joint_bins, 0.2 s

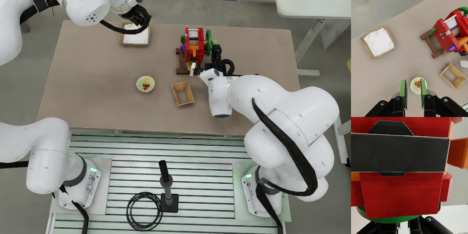R joints -55 -17 92 -150 -141 119 89, 539 -170 152, 100 8 5, -5 1 100, 14. L joints -86 -31 43 -120 30 118 -27, 470 128 332, 33 -20 -92, -41 -91 5, 28. Camera -204 -17 1076, 38 0 -92, 4 -100 1

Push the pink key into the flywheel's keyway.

128 128 128 128 128 128 128 87 128 128 128 128 128 128 128 78
